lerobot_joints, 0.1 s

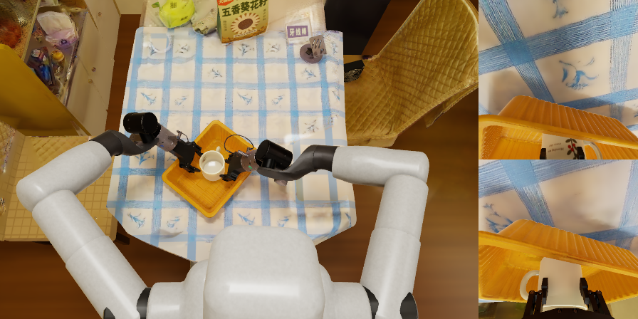R joints 82 23 -112 -91 -102 -34 -4, 403 65 74, 14 50 -85, -97 26 0, 45. L joints -90 42 125 -74 135 7 54, 428 158 72, -13 -51 -85, 97 -25 1, 46. Camera 33 38 1174, 34 -1 -94, -1 -100 1
{"right_j1.pos": 81.6, "right_j2.pos": 23.1, "right_j3.pos": -111.5, "right_j4.pos": -90.9, "right_j5.pos": -102.4, "right_j6.pos": -33.8, "right_j7.pos": -4.0, "right_grip.pos": 64, "left_j1.pos": -89.8, "left_j2.pos": 41.9, "left_j3.pos": 125.4, "left_j4.pos": -74.1, "left_j5.pos": 134.7, "left_j6.pos": 6.5, "left_j7.pos": 53.9, "left_grip.pos": 65}

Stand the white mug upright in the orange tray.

{"right_j1.pos": 81.9, "right_j2.pos": 24.8, "right_j3.pos": -111.9, "right_j4.pos": -92.7, "right_j5.pos": -102.8, "right_j6.pos": -33.4, "right_j7.pos": -3.9, "right_grip.pos": 62, "left_j1.pos": -91.3, "left_j2.pos": 41.4, "left_j3.pos": 127.8, "left_j4.pos": -73.6, "left_j5.pos": 133.3, "left_j6.pos": 8.4, "left_j7.pos": 54.2, "left_grip.pos": 63}
